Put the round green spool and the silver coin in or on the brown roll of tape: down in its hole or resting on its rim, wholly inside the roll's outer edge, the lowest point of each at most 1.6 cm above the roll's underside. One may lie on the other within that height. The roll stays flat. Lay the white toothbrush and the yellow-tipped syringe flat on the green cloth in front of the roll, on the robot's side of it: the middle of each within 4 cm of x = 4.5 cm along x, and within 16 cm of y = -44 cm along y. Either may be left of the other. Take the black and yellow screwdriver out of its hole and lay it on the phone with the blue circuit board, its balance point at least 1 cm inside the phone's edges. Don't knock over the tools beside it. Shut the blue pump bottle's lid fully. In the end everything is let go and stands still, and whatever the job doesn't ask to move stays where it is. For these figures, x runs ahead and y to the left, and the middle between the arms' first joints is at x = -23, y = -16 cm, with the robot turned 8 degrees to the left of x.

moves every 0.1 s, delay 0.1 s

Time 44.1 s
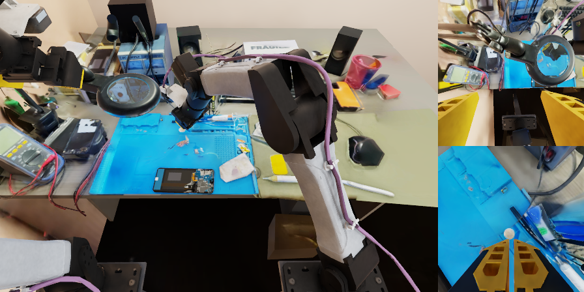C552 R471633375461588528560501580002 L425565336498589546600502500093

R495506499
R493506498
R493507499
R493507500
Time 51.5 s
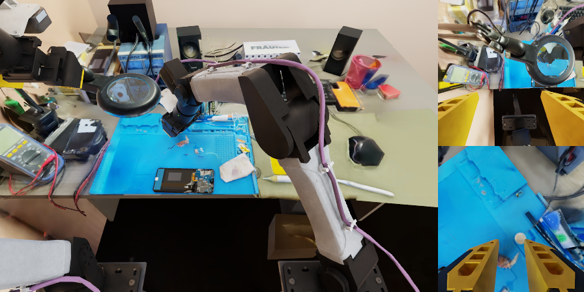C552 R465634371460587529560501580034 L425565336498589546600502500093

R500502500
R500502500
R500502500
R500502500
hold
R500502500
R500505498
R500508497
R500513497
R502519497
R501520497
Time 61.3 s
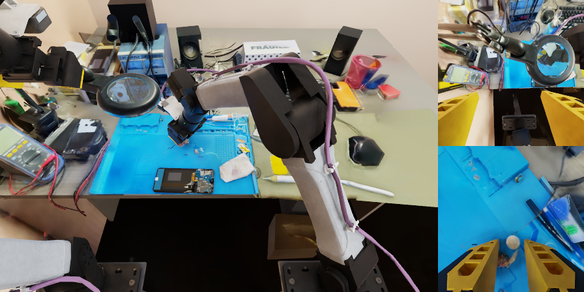C552 R468639370461587529560501580034 L425565336498589546600502500093

R504510498
R504509498
R504509498
R504509498
R504508498
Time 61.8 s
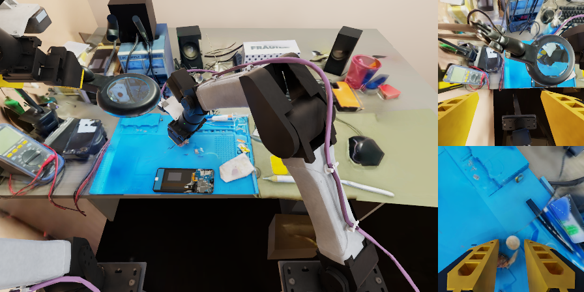C552 R468639369461587529560501580034 L425565336498589546600502500093

R503506499
R503505499
R503505499
R502505499
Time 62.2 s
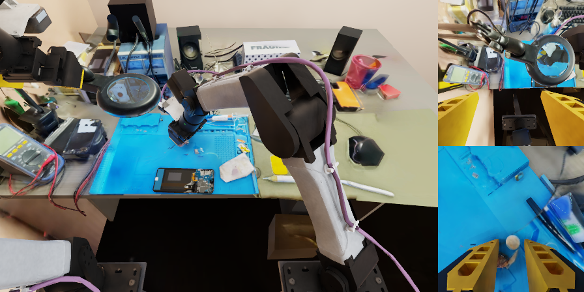C552 R469640369460587529560501580034 L425565336498589546600502500093

R502505498
R502505498
R502505498
R502505498
R502505498
R502505498
R502505498
R502505498499500499494
R502505498499500499494
R501504498499500499488
R500504497499500499488
R500504496499500499488
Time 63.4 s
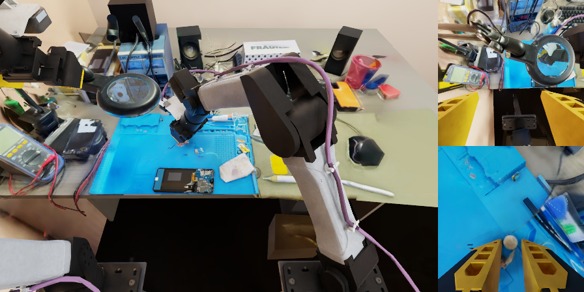C552 R469640370460587530560500580023 L425565336498589546600502500093

R499504495499500499489
R500504495499500499489
R502506494497500498493
R502506494497500498494
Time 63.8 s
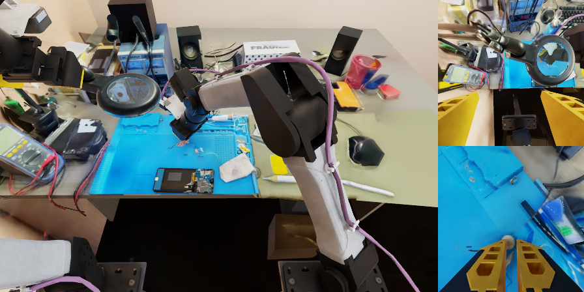C552 R469639371459586531560500580009 L425565336498589546600502500093

R502506493497500498495
R503505495498500498500
R503505495498500498500
R503505495498500498500
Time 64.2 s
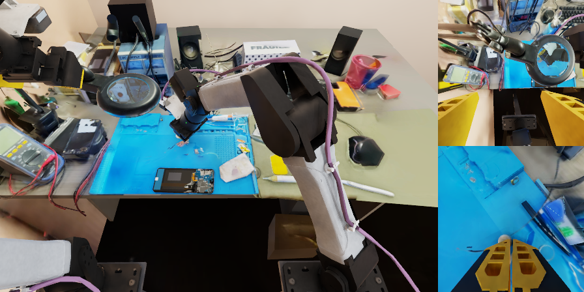C552 R469639371459586531560500580000 L425565336498589546600502500093

R503505495498500498500
R502505495498500498500
R502505495498500498500
R503504495
R503504496
R502504496
R502504496
R502504496
R503504496
R502504496
R502504496
R502504496
R502504496
R502504496
R501503497
R501502499
R499501501
R498501503
R497501506
R496501508
R494501510
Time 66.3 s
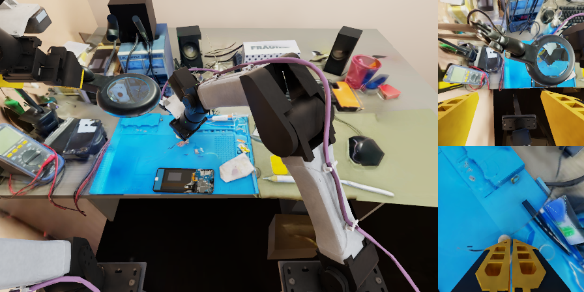C552 R469639371460587529560501580000 L425565336498589546600502500093

R493501512
R493500512
R495501510
R496501509
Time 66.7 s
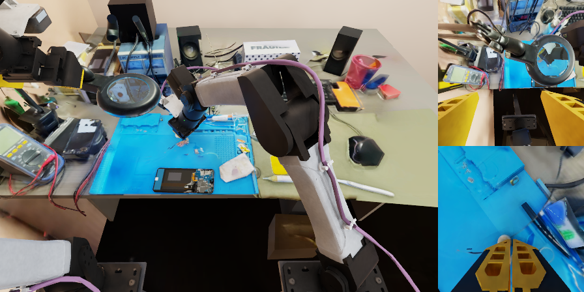C552 R468639372462588527560501580000 L425565336498589546600502500093

R496501509
R496500509
R496500509
R496500509
R496501509
R496500509
R496500509
R496500509
R496500509
R496500509
R495499509
R495498508
R495498508
R495498509
R495498509
R495498509
R495498509
R495498508
R495498508
R495498509
R495498509
R495498508
R495498509
R495498509
R495498509
R495496508
R495494509
R495492508
R495490508
R495486509503500501500
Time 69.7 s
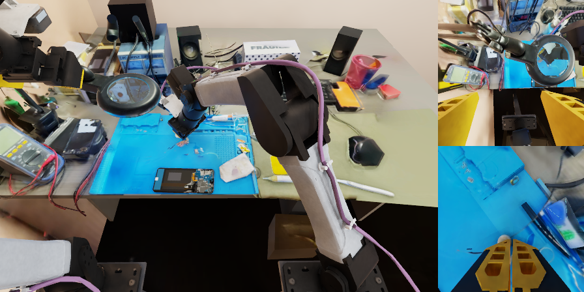C552 R468639372462588527560502580000 L425565336498589546600502500093

R495481509503500502500
R494477509503500502500
R493473511504500503500
R492473512505500503500
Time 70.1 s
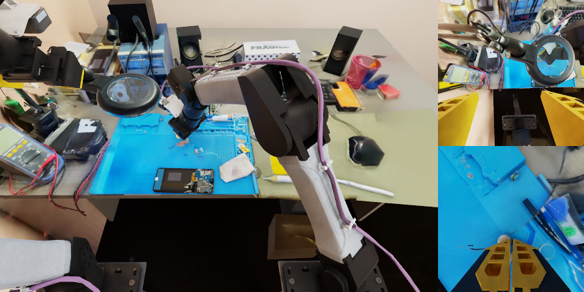C552 R469639370464590524560503580000 L425565336498589546600502500093

R490473516507500505500
R487472519509500506500
R486472520509500507500
R486472520509500507500
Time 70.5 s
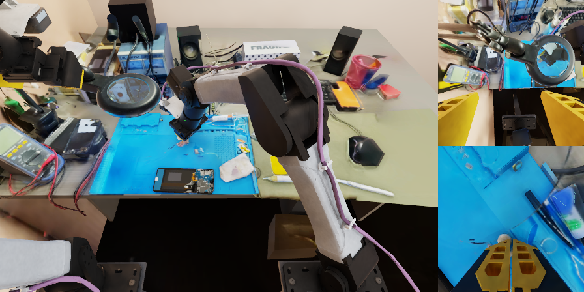C552 R470640369466592522560504580000 L425565336498589546600502500093

R486472520510500507500
R486473520510500507500
R487474519509500507500
R488477517508500507500
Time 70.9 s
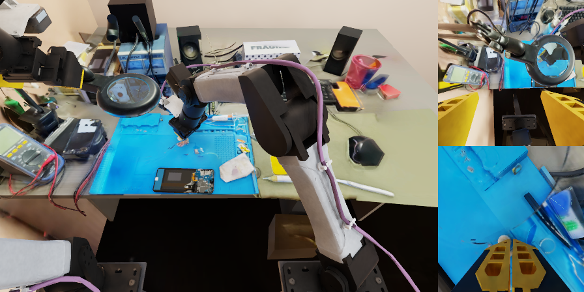C552 R470638370466591522560503580000 L425565336498589546600502500093

R491482513507500505500
R495488509505500504500
R497490506504500502500
R498491504503500502500
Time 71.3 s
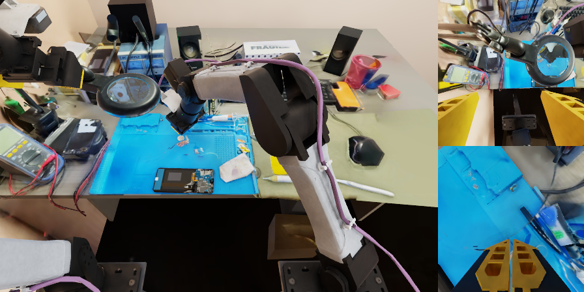C552 R467635373462589526560502580000 L425565336498589546600502500093

R500493502
R500493501
R501494500
R502495499
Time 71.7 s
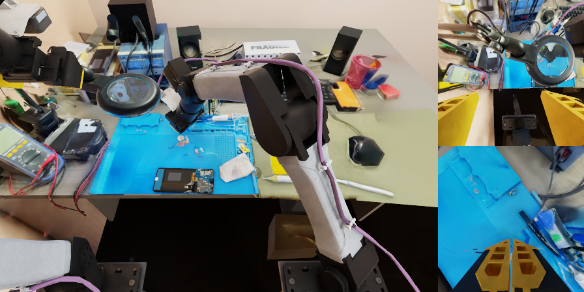C552 R467635374461588528560501580000 L425565336498589546600502500093

R502495499
R502496499
R502499498
R502503497
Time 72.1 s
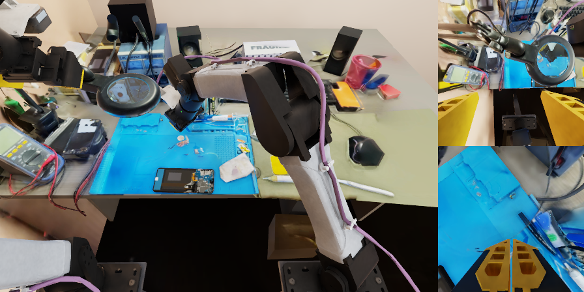C552 R466632374460587529560501580000 L425565336498589546600502500093

R502506497
R501505498
R500502500
hold
